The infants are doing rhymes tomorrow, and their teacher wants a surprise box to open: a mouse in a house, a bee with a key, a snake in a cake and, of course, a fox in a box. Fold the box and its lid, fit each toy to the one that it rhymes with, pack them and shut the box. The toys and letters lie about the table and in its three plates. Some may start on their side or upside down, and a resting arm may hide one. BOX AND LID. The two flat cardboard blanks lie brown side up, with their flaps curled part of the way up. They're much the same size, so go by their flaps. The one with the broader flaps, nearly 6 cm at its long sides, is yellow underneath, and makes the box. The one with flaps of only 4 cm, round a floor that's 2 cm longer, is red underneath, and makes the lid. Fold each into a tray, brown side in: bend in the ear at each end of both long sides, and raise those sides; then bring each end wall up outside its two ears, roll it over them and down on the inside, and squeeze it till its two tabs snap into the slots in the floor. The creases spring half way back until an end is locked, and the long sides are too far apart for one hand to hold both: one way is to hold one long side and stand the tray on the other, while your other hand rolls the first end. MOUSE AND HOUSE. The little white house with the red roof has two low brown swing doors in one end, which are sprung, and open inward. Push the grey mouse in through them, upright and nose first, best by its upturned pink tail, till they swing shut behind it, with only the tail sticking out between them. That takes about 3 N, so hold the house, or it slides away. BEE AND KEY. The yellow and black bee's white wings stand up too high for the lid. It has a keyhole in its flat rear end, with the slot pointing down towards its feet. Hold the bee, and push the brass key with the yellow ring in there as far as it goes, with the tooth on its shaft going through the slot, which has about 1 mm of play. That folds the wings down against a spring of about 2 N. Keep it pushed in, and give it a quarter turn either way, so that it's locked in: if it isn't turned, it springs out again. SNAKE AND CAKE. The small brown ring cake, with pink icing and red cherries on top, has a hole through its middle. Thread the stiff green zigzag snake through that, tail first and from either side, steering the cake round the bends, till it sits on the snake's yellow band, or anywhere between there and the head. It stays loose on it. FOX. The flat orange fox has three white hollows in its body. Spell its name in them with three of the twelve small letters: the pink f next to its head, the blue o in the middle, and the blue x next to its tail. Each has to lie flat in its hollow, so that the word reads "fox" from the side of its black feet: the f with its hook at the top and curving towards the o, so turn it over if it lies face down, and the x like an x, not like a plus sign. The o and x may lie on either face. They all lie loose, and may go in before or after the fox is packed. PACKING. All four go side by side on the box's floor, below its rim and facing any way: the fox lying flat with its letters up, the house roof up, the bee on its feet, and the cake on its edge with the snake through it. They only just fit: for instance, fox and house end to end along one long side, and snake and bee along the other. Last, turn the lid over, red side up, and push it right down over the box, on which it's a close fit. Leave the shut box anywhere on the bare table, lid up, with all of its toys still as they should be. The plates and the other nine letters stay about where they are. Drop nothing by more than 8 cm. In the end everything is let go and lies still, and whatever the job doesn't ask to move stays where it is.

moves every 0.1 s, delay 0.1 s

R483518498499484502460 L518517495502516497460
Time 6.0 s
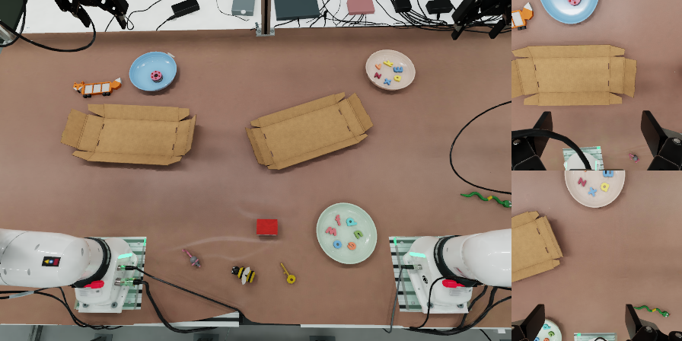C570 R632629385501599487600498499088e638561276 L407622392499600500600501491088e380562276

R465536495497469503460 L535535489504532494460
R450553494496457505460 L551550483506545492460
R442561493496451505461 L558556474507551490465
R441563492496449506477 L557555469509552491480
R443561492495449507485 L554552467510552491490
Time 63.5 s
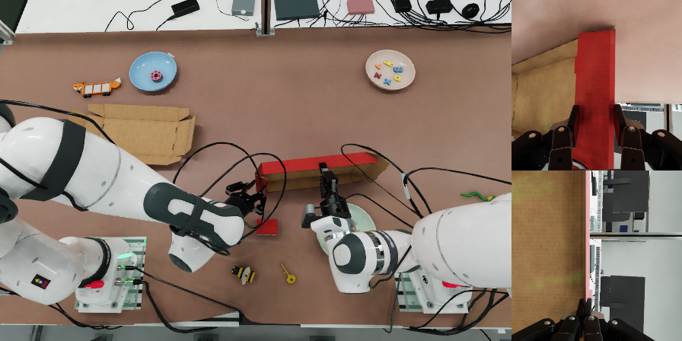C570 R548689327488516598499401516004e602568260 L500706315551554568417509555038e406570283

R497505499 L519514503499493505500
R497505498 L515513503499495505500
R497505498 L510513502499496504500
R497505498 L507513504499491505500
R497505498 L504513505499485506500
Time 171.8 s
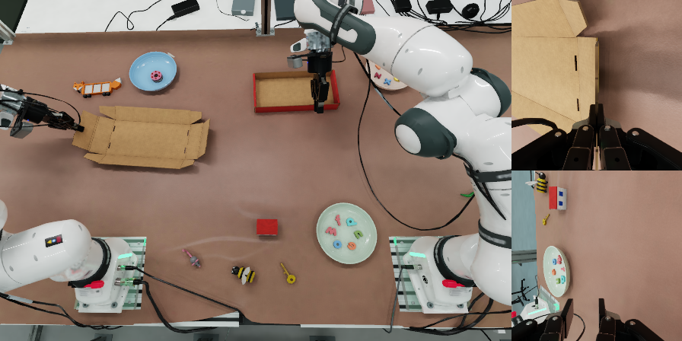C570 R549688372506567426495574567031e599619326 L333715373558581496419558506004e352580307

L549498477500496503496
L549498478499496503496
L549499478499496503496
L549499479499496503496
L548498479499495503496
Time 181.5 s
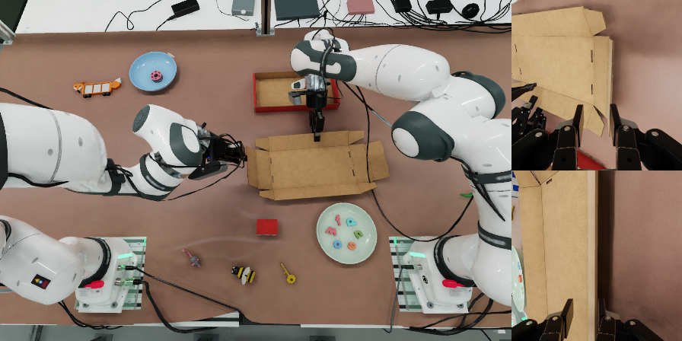C570 R553724364505566425496575566031e597619325 L485697334556583504418556494030e395563273

R502500502
hold
L501502501
L502502501
L502502501
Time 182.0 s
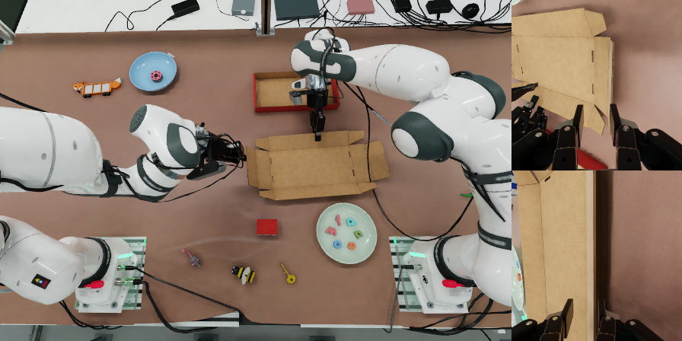C570 R554724364506567426496574567031e597619325 L485696333556583504418557494030e394563272

L502502501
L502502501
L502502501
L502502501
L502502501
R499500500500501500468 L506502500510513504470
R499500500500501500468 L510503498519527508470
R496492501505500501470 L513503498528537511471
R493483501511500501487 L515504499532542511487
R490481501517499501500 L517505499533544511500
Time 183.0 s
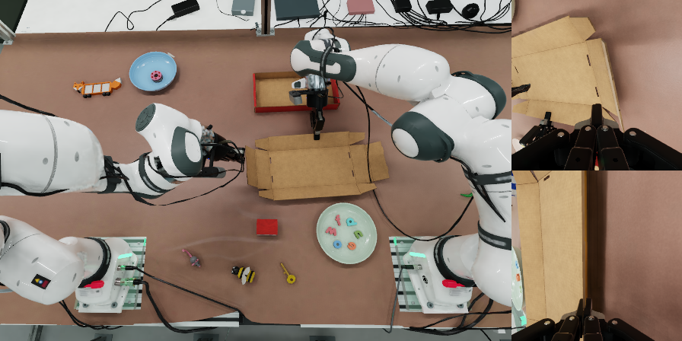C570 R553724365506568427496573568004e597617324 L487696332551586505416548525000e395563272

R490479498521499501500 L517506499534546512500
R492483495523498501500 L517506500534546512500
R494487492524498501496 L515506499534546512500
R496492491523499501496 L512507496532547514500
R497494490523500500496 L508506493529547516500
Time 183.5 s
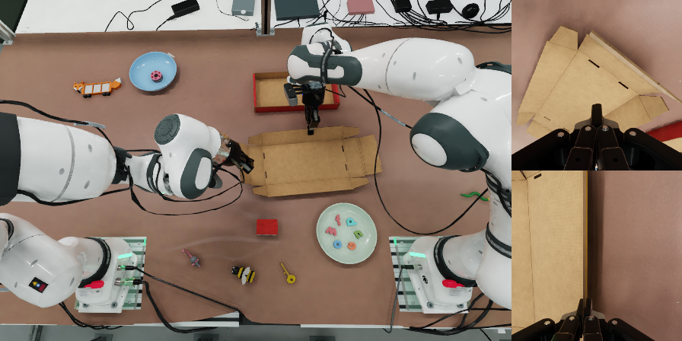C570 R547719368504584446492554584004e595601314 L493696331544589513439518577000e397564273

R498495491523500500496 L506505492528548518500
R497496492524500500496 L506503489527549519500
R495495493524501501496 L507502486527551520500
R494495493524501501496 L507501484527553521500
R489495497524500501496 L509499486527553522500
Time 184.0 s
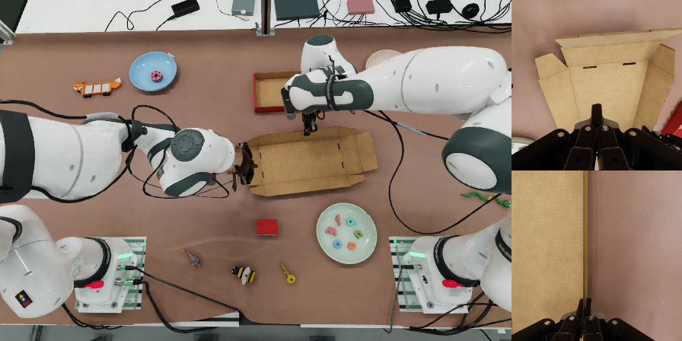C570 R543718367502597476489524596004e596585300 L495698327533592521500478597000e399564273

R484495500524500502496 L511496488527551521500
R487496500516500501496 L511494490524549521500
R493497499509501501496 L510494489520548522500
R499497500504502500496 L507495489518549525500
R501497503503502499496 L505495488517550526500
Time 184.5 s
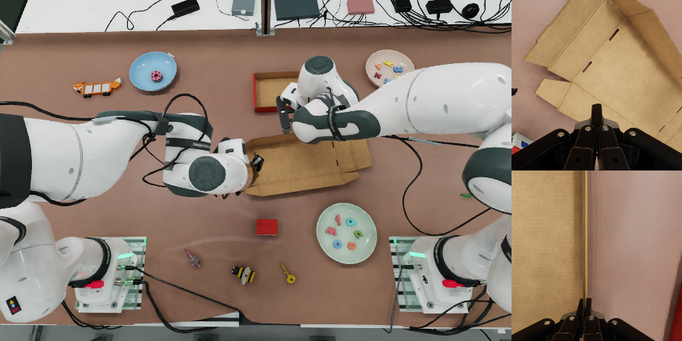C570 R538718366500600498486502599004e596580292 L496699322523592531565462566000e400564271

R501496503502502499496 L505494491512536518500
R500497502502502499496 L506494494507522510500
R499497501 L505494498503511505500
R499498500 L504494500502507503500
L505494500501505502500
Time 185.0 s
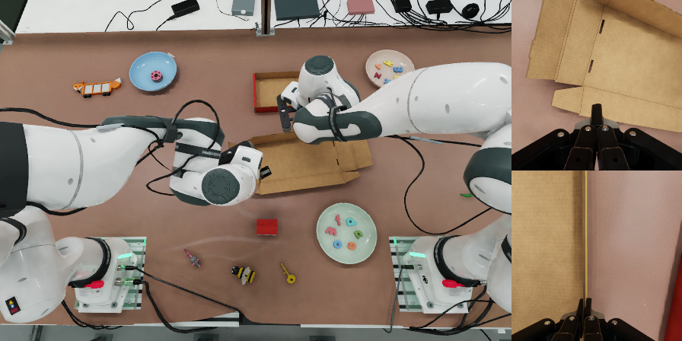C570 R539717367501600499488501599004e597579292 L497699319517592534588470536000e401564270

R499500498 L505494499501504501500
L505495499501503500500
L503496498
L501498499
hold
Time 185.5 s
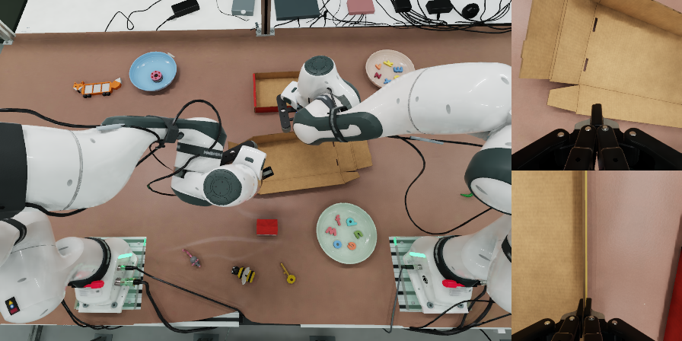C570 R538717367501600500488500599004e597579292 L498698319518592535590471532000e401564270

L498499501
L498499501
hold
hold
L499499498
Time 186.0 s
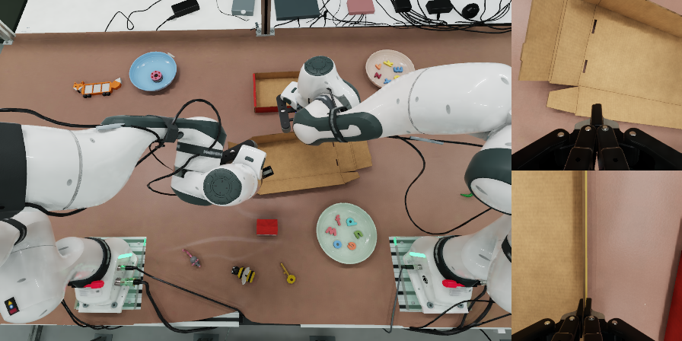C570 R538717367501600500488500599004e597579292 L498698319518592535590471532000e401564270

L499500498
L499500498
L498501499
R500504500 L497501494504514509500
R500509500 L497501489508528517500
R500511501 L498501485512539523500
R500513502 L501499483514544525500
R500514503 L502498485513546527500
R499515504 L502498488512547528500
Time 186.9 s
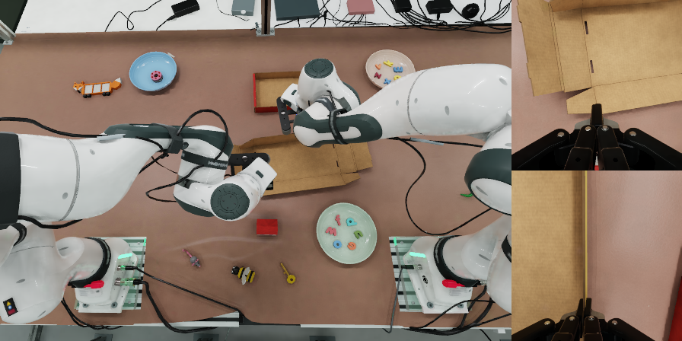C570 R539718366501600500488500599004e597579292 L496699315511592538599489498000e401564268

R499513505 L501498491510547529500
R499511505 L500498492509547530500
R499509505 L499499492508547531500
R499508505 L499500491507546532500
R499508505 L500503490507546532500
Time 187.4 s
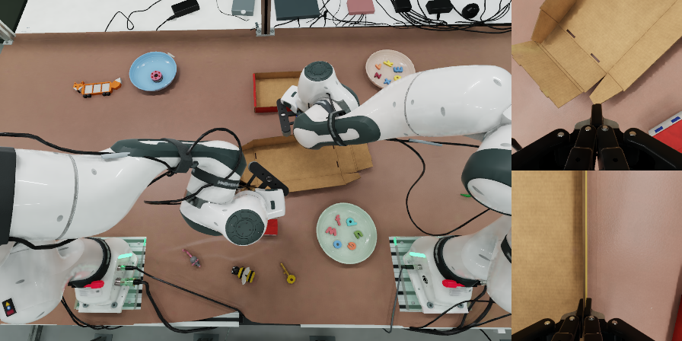C570 R539720366501600500487500599004e596580292 L492698308499589545572532438000e402564265

R499508505 L502507490507546532500
R498507505 L505529493506539526500
R498505505 L507551495505531521500
R497503505 L509550498503519513500
R497501504 L510541500501510508500
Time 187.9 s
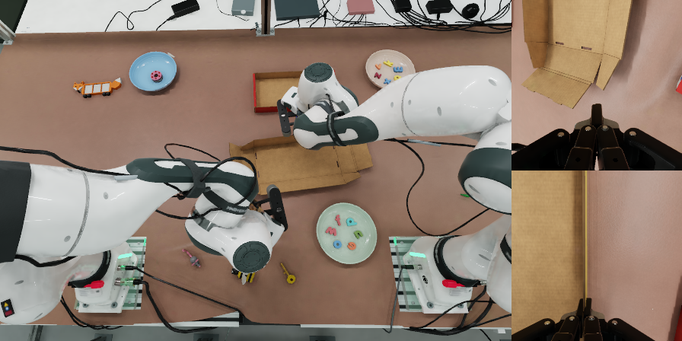C570 R539721366501600500488500599004e595581293 L489702304493584553519554418000e405565265

R497501503 L514525502500506503500
R498502501 L517511504501504500500
R499502499 L516505504501503499500
R499501498 L514505504501503499500
R499501498 L511507502
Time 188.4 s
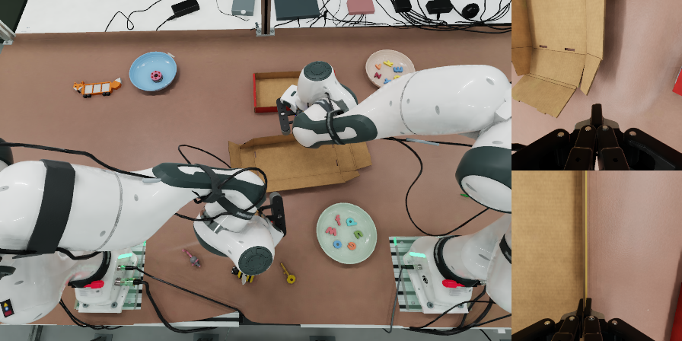C570 R538721367501600500488500599004e595581293 L489709304491584554512555417000e411568267

R499501498 L507508501
R500501498 L504508500
R500501498 L501505500
R500501498
R500501498
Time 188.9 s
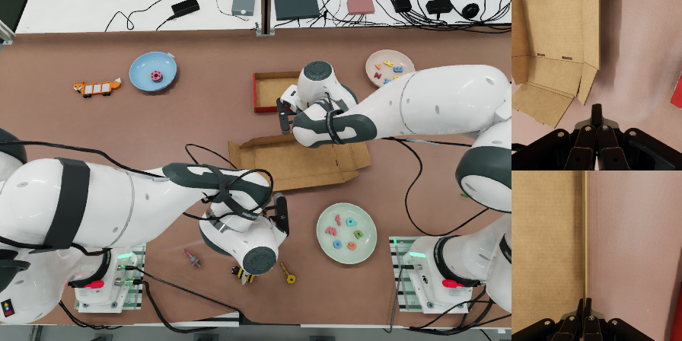C570 R538721367501600500488500599004e595581293 L492711304492584554509555417000e414570268

R500501498 L500497500
R500501498 L500497499
R500501498 L499498499
R500501498 L499498499
R500501498 L498498499
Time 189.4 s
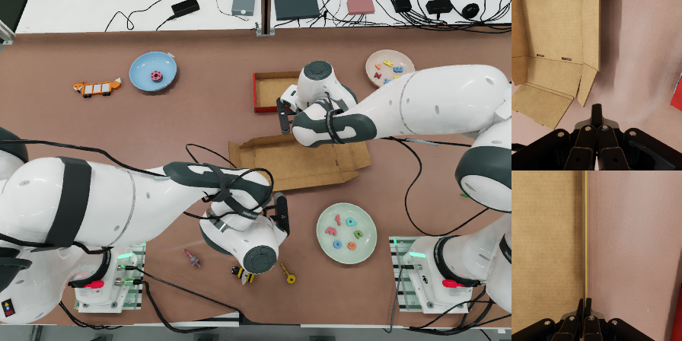C570 R538721367501600500488500599004e595581293 L492711304492584554510555417000e414570268

R500501498 L498498500
R500501498 L498498500
R500501498 L498498500
R502497500 L498498500
R503492502 L498498500
R509492509 L503498508
R514492516 L509497516
R519493524 L515497523
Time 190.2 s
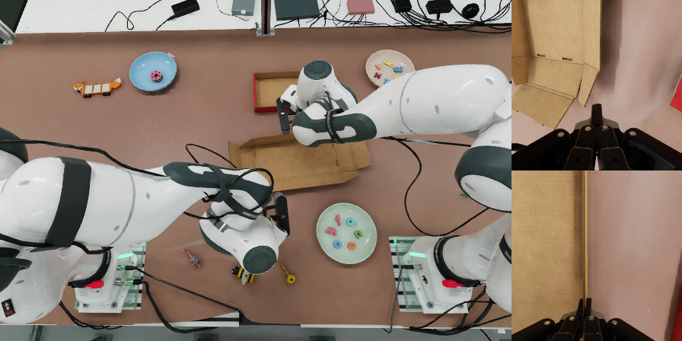C570 R538721367501600500488501599004e595581293 L492711305493584554511555417000e414570268

R521493527 L519498526
R517492523 L517501521
R514492520 L516505518499502502500
R511492517 L516508516498502503500
R510492515 L516510515498502503500
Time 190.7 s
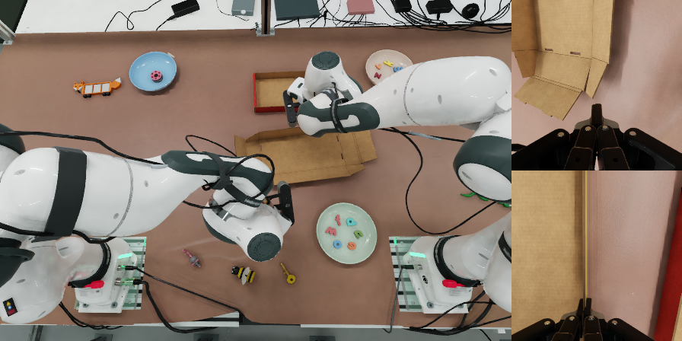C570 R544721374501600499488501599004e597582297 L496707312494583555514556418000e414570270

R510492515 L515511514498502503500
R509492514 L513512512498502503500
R508492511 L511512508498502503500
R506492509 L509511506498503503500
R504495507 L508510505498503503500
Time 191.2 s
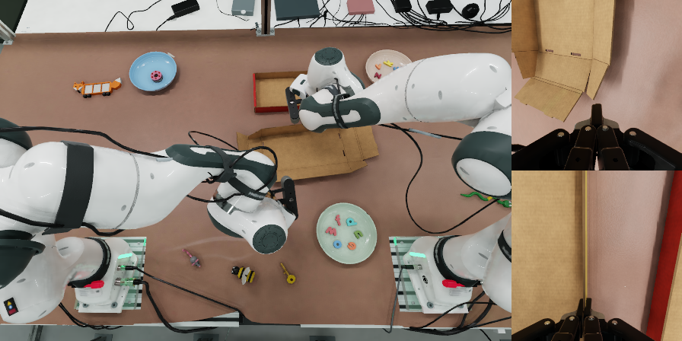C570 R546721377501600499488501599004e597583298 L498707315494583555514555418000e415571272

R504497506 L507510504499503503500
R504499506 L507510504499502503500
R504502506 L507510504499502503500
R504502506 L506509504499502503500
R504502506 L505507503
